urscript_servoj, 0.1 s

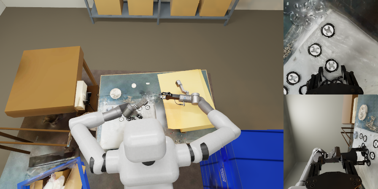R joints 40 60 -66 -78 119 50 48, 434 -144 219, 22 98 2, 7 1 -100, 49. L joints -67 35 94 -105 -103 51 37, 370 23 37, 22 -27 -94, -78 -63 1, 47. Camera -84 20 1268, 46 -3 -89, -10 -99 -2
servoj([0.7038, 1.0390, -1.1491, -1.3640, 2.0730, 0.8785, 0.8455]) # right
rq_move(82) # right
servoj([-1.1654, 0.6187, 1.6442, -1.8348, -1.8011, 0.8862, 0.6485]) # left
rq_move(90) # left

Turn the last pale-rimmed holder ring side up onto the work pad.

rq_move(80) # right
servoj([-1.1918, 0.6293, 1.6250, -1.8593, -1.8446, 0.9055, 0.6769]) # left
rq_move(91) # left
